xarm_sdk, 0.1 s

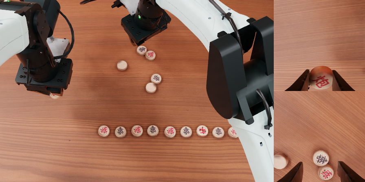R 467 19 57, 16 16 -97, 62 -78 -2, 43. L 301 209 85, 0 0 -100, -11 -99 1, 23. Camera -7 20 707, 44 1 -90, 1 -100 0
right.set_servo_cartesian([467.3, 18.8, 56.6, -178.6, -13.0, 38.0])
right.set_gripper_position(400)
left.set_servo_cartesian([300.6, 209.3, 85.3, 179.7, 0.1, -6.2])
left.set_gripper_position(214)

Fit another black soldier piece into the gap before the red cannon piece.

right.set_servo_cartesian([466.6, 20.3, 49.5, -178.8, -12.2, 38.1])
right.set_gripper_position(399)
left.set_servo_cartesian([302.4, 210.3, 85.0, 179.8, 0.0, -5.7])
left.set_gripper_position(0)
